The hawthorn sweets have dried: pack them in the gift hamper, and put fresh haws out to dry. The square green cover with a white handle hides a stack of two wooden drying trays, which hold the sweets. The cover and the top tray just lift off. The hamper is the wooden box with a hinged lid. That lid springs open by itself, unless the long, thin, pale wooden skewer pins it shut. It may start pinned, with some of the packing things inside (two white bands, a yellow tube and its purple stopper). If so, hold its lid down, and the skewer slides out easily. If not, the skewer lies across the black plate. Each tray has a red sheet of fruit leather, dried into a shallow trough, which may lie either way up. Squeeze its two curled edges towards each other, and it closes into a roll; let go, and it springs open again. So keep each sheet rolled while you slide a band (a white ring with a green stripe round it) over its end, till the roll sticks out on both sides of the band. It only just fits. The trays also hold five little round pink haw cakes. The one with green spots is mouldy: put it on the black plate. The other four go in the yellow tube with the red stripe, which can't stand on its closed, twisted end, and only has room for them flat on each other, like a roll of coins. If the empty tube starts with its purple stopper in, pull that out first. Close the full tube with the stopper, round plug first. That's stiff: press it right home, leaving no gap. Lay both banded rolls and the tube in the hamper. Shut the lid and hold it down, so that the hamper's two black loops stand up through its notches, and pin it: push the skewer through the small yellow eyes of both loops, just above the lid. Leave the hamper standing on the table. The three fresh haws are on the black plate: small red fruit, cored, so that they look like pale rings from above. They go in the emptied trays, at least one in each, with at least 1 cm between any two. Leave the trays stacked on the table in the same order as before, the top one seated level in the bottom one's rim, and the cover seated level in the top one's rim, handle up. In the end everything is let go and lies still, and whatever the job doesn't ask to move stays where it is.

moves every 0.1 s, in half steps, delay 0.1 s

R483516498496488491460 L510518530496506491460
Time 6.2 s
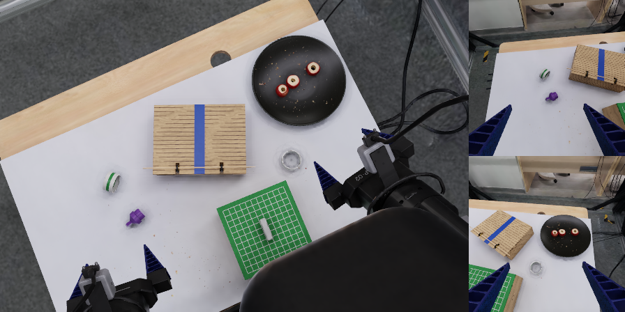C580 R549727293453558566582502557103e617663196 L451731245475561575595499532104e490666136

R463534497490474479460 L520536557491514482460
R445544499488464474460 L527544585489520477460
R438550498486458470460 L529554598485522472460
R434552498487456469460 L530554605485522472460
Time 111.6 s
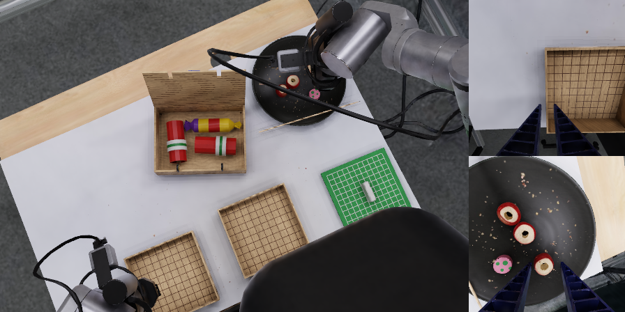C580 R545777346481597515490483598043e584660296 L454768224497600508592500539020e431670167

R503510499500502500471
R502506496500500500471
R501504498500500500483
R501504498500500500486
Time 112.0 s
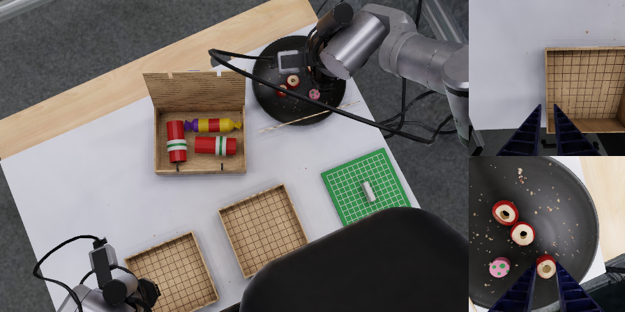C580 R546778346481597516491482598029e582662295 L454768224497600508592500539020e431670167

R500502496500500500486
R500502496498500499486
R502504496
R503502499
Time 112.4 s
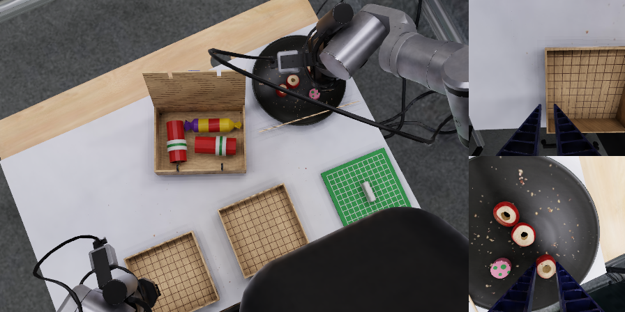C580 R545778346481597515491483598029e583662296 L454768224497600508592500539020e431670167

hold
R502502496
R502504496
R502502496
R502502496
R502502496
R502502496
R502502496
R502502496
R501502498
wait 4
R499468493
R498436486
R480444450
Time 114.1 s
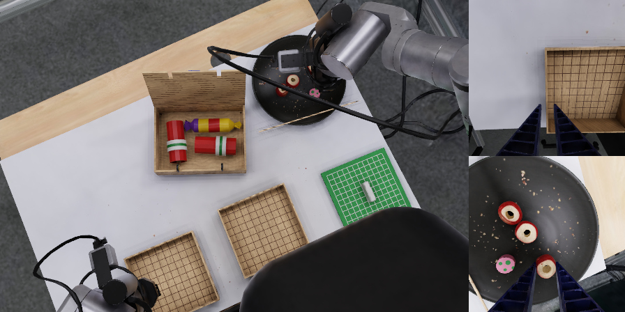C580 R546774345482597515492483598029e585659297 L454768224497600508592500539020e431670167

R466470411
R459490381
R459494377
R458498369e518526482
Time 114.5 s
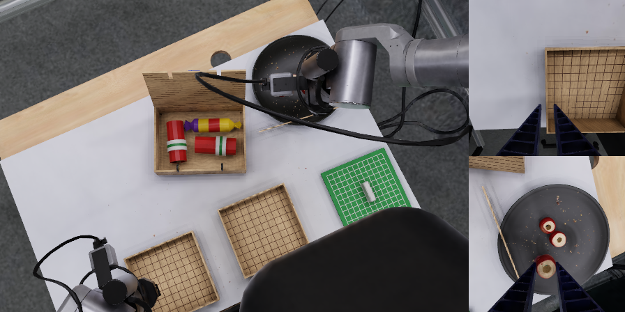C580 R540768328482597516492482598029e593652299 L454768224497600508592500539020e431670167

R462498371e513538478
R455496372
R455496372
R458496374
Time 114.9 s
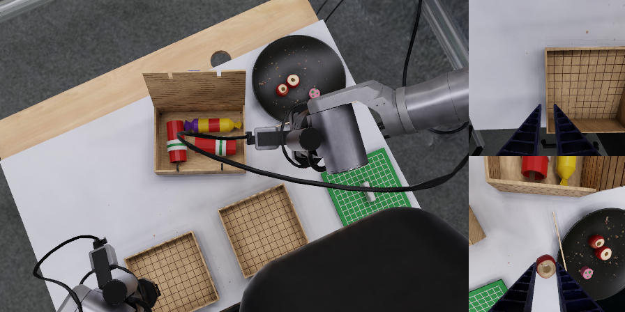C580 R533768303482597516492482598029e594659295 L454768224497600508592500539020e431670167

R461498373
R463498374
R462498376
R472522408e473556451
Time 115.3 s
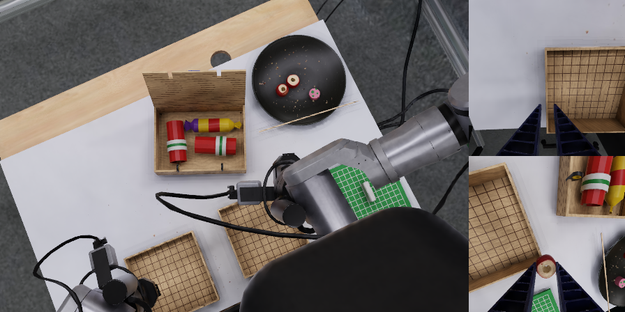C580 R525767278482597516491482598029e588669289 L454768224497600508592500539020e431670167

R480544436e482550451
R497550474
R498544490
R502530501
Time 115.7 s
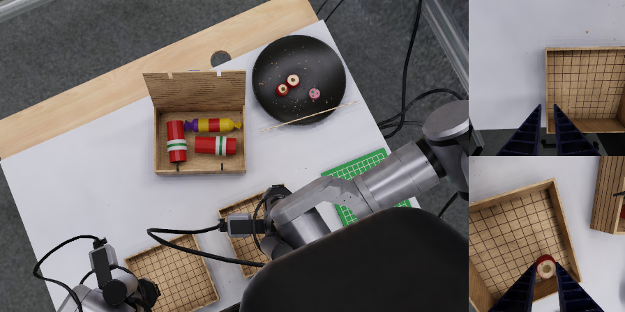C580 R522775266481597515491483598029e584678281 L454768224497600508592500539020e431670167

R500516500
R498506499500500500514
R498502499500500500511
R498500499499500502508
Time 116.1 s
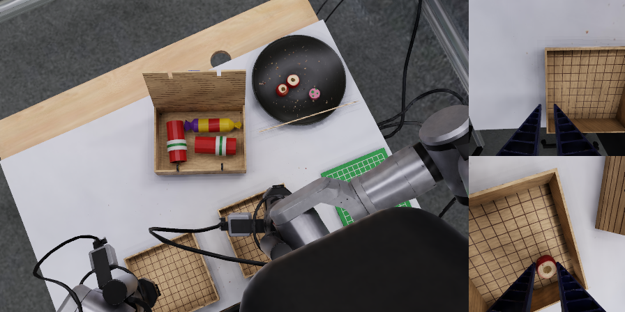C580 R522778267481597515491483598035e583679280 L454768224497600508592500539020e431670167

hold
hold
hold
hold
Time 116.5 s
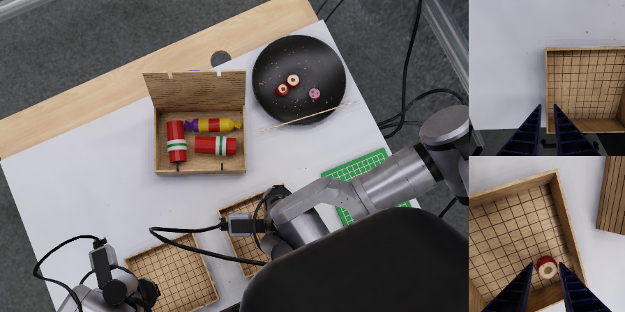C580 R522778267481597515491483598039e584678280 L454768224497600508592500539020e431670167

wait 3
R500464500 L499512502
R500428500 L498524504
R498420530502498501500 L499536502
R504430558 L500542500
R511454598502494501500 L502532496
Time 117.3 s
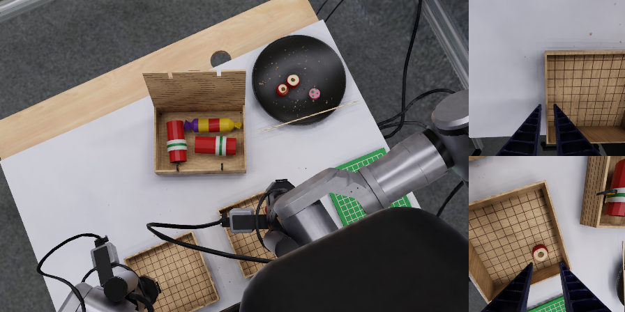C580 R523766270481597515490483598039e587673285 L453774225497600509592499539020e432672168

R515472617502492501500 L502522496
R519480631502496501500e540446531 L501510498499502502481
R519482628502496501500e533454523 L500504500499502502481
R521484632502496501500 L500502500500500500494
